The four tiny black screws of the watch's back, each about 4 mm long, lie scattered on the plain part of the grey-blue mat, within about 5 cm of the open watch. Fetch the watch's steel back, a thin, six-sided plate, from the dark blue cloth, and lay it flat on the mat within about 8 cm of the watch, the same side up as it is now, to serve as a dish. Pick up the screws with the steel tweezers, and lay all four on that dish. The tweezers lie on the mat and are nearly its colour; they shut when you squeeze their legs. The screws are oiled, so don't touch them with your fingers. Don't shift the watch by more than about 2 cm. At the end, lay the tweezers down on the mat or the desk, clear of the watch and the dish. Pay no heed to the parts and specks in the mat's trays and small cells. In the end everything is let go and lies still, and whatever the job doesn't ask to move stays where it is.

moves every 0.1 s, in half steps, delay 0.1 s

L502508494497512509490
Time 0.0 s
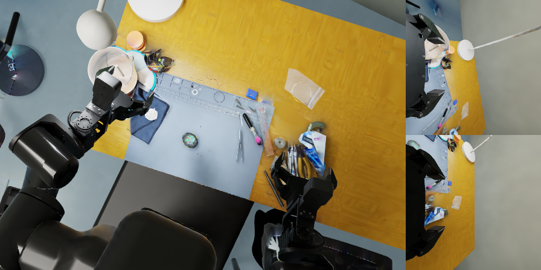C587 R562758251523556580596503471108e529753137 L461763298544560567584499445107e395753202

L504516487496526520491
L504520487497530522484
L506528481495530522489
L508534475494530523484e437466570
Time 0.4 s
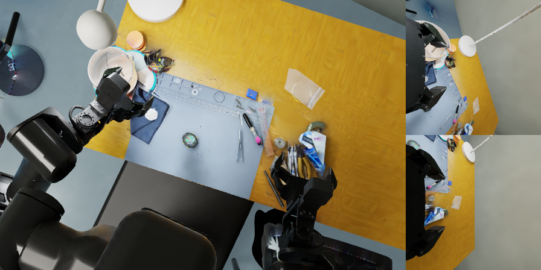C587 R562758251523556580596503471108e529753137 L461766295547567557573507432094e388751211

L508538475494532523489e438460572
L500540481496530524484
L506542475495530522489
L506542475494530523484
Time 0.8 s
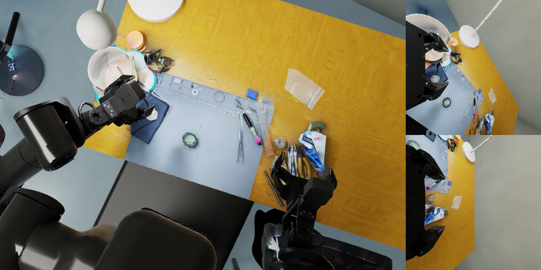C587 R562758251523556580596503471108e529753137 L463774289546577543554514417076e378743225

L505542478494530523489e473452584
L504542480495532522484e475444589
L498542487496530524489
L502544482494530523487
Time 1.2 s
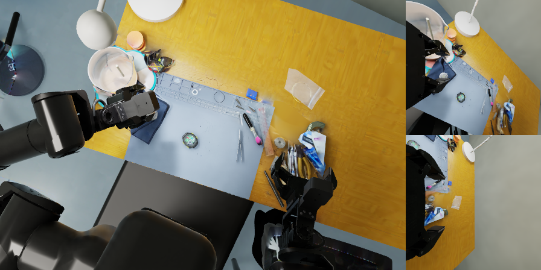C587 R562758251523556580596503471108e529753137 L464782285542585532535517408060e373735239

L501542485494532523492e509452581
L497542489494532523495e514450580
L496542492495530522500
L498544493495530522500
